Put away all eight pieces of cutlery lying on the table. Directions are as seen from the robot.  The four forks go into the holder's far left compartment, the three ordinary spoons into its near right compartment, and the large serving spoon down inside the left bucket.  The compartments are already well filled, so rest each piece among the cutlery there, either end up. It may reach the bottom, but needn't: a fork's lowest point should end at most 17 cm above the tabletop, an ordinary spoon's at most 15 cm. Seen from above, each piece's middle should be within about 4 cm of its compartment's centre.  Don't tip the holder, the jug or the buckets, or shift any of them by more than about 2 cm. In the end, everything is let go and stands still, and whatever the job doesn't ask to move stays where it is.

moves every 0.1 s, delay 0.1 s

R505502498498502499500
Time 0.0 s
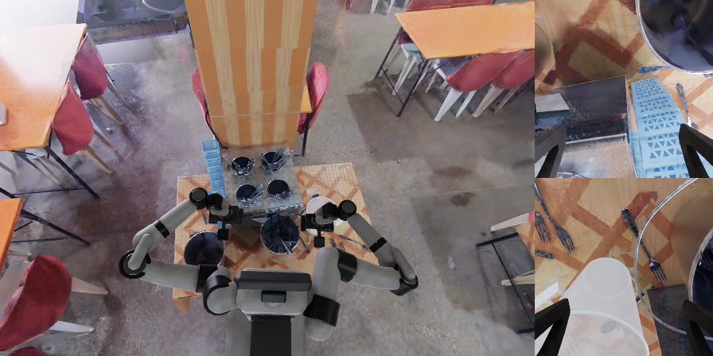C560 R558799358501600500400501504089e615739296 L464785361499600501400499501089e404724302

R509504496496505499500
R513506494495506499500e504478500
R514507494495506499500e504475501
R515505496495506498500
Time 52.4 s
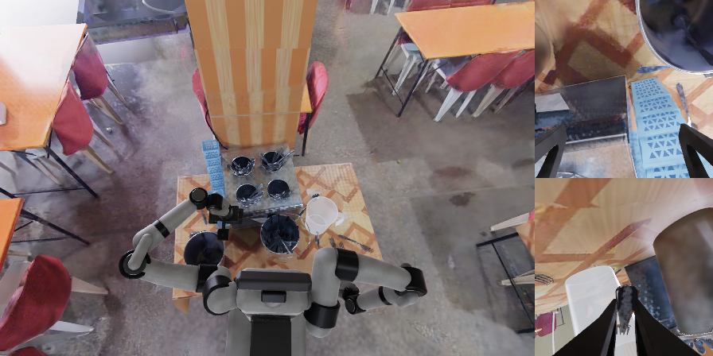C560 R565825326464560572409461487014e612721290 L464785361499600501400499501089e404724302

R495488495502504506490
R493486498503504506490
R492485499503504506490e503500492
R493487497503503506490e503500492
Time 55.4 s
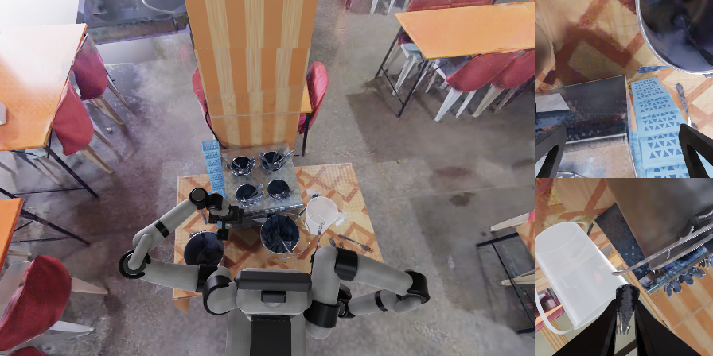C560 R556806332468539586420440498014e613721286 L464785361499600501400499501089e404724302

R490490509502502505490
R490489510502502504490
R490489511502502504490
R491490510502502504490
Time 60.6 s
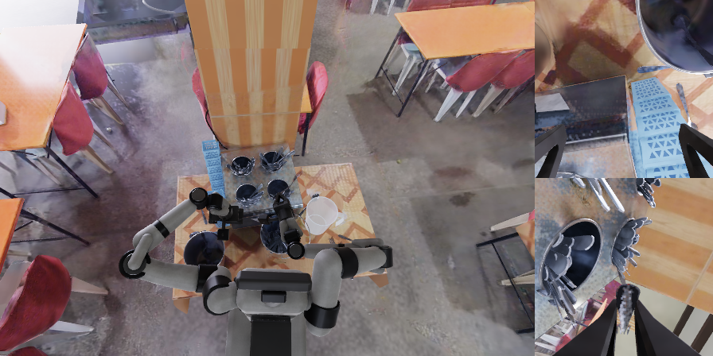C560 R518769388481526595469407520013e600739315 L464785361499600501400499501089e404724302

R491493511498501503490
R488493510497501503490
R489492511498501503490
R489492511498500503490
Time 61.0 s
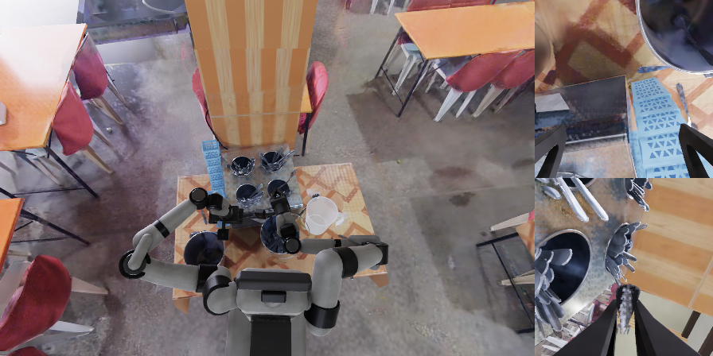C560 R514766392481529594473407524013e597741318 L464785361499600501400499501089e404724302

R490493511498500503490
R489493511498500503490
R488493510497500503490
R489492510498501502490
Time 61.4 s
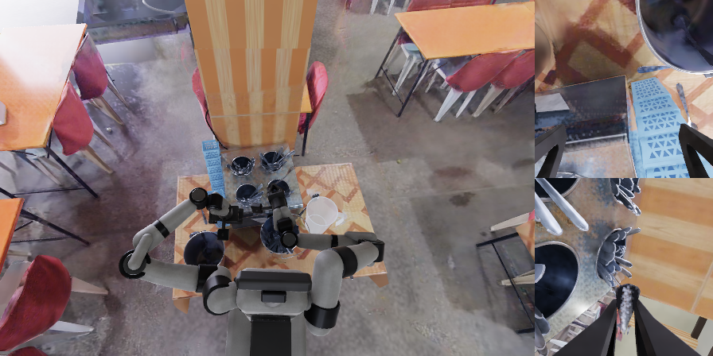C560 R511764396481532593478406527013e595742321 L464785361499600501400499501089e404724302

R489492510498501502490
R489492510497500503490
R490491511497500503490
R489492510497500503490
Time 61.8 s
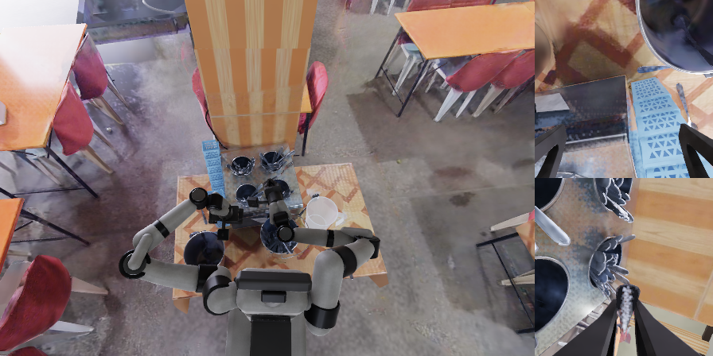C560 R508761400481535592481407532013e591742324 L464785361499600501400499501089e404724302

R488493510497500503490
R488492510497500503490
R488492510497500503490
R488492510497500503490
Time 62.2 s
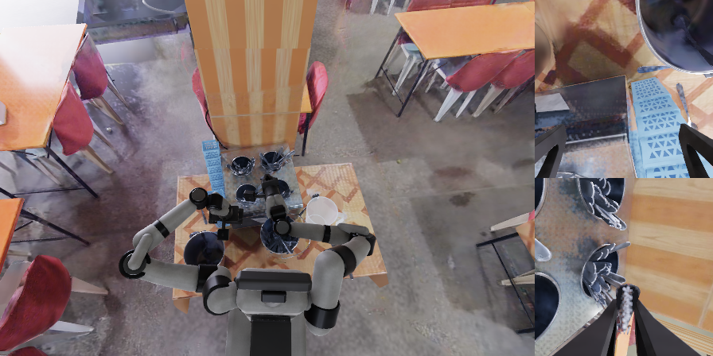C560 R504759404481539590485408536013e588743327 L464785361499600501400499501089e404724302

R488492509496500503490
R488492509496500503490
R488491509496500503490
R488491510496500503490
